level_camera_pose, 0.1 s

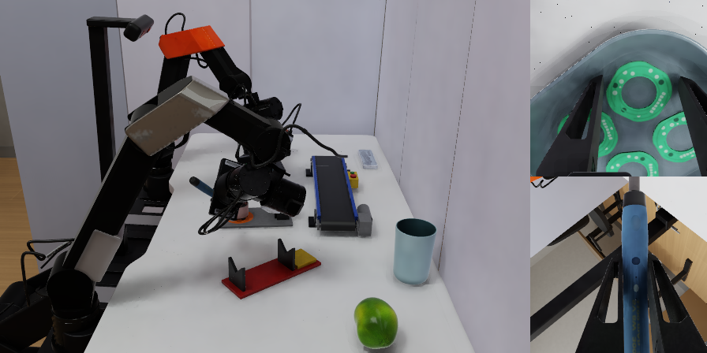R -97 452 957, -40 51 76, -20 77 -61, 15. L -1 558 1265, 28 95 -17, -50 -1 -87, 48. Camera 573, 0 40 92, 100 0 0
R476613489460551576480577439015 L500639566528595483450499413048

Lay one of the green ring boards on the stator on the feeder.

R476613489460551576481577439000 L499640567527595484450499413037
